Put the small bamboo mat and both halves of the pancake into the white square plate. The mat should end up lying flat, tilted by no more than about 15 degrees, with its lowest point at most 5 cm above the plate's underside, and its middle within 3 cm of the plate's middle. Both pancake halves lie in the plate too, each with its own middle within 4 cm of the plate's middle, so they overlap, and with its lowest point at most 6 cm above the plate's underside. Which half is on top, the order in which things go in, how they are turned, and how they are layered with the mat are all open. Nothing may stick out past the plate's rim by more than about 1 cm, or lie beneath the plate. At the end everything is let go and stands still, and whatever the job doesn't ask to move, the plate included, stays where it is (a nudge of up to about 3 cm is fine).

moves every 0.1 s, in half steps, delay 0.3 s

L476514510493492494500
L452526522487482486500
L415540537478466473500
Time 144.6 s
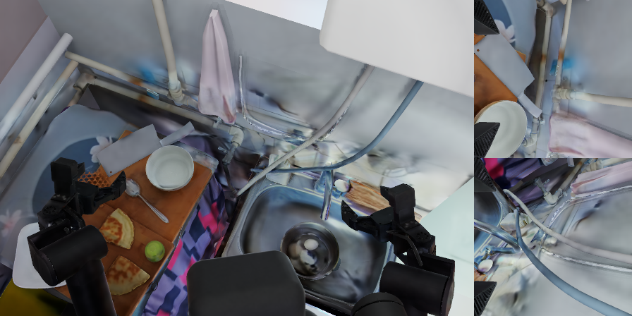C565 R570765349471560575593501535103e572751228 L409761365519556580598498478103e426757249

L394548546475456462500
L396542548479454455500
L409536543484452452500
L426532536490452447495
L449528534493454444495
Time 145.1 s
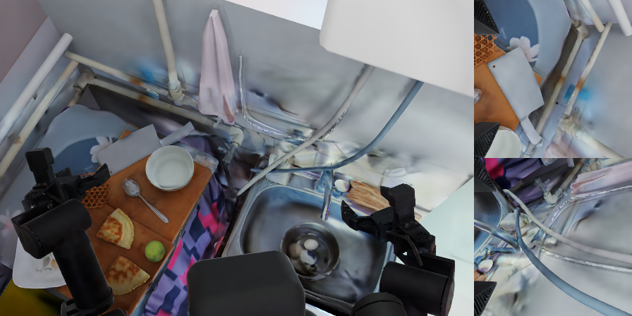C565 R570765349471560575593501535103e572751228 L395772370513566574598479501103e423754263

L463520529495454443493
L474510528499454442495
L481506524501452444495
L484502520500450446500
L493496519500450446494
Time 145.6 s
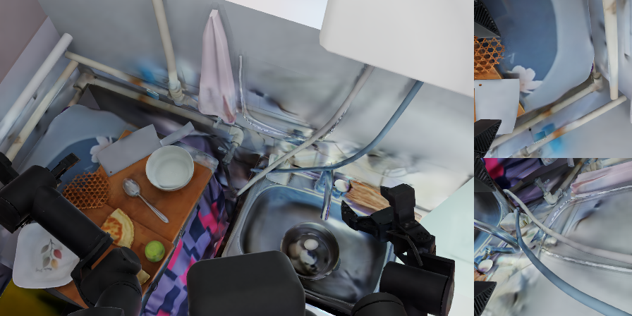C565 R570765349471560575593501535103e572751228 L373784375512570570565441548098e427737294

L493492517498448446495
L496488515496448447492
L495482517495448449495
L496480515493448450492e447358525
L496480515491446450494e438356508
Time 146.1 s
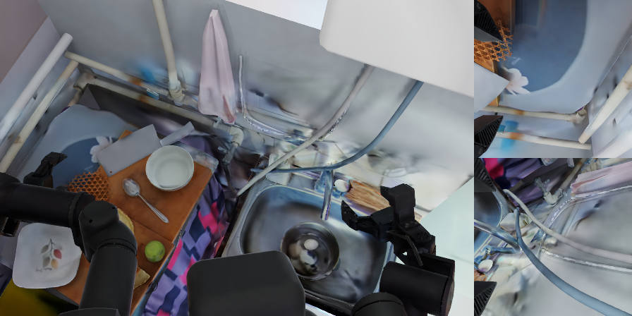C565 R570765349471560575593501535103e572751228 L369789375512570570506429570090e423714310

L500472523491446450490
L502476517487448449493
L502484509485450450490
L500488506482450452493
L501492502480450453490
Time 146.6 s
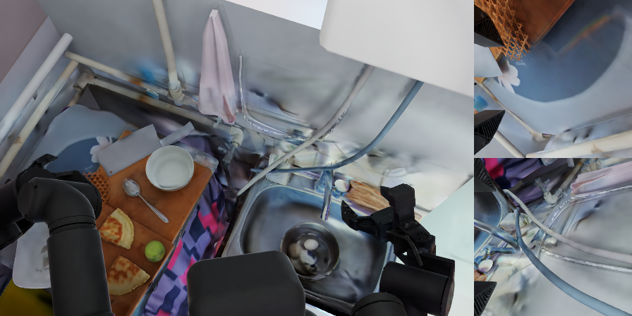C565 R570765349471560575593501535103e572751228 L368790374510576564447450568079e411685313

L499492502482452453493
L500492500482452453490
L498496493479450455492
L499496489479452455489
L497498487479452455492
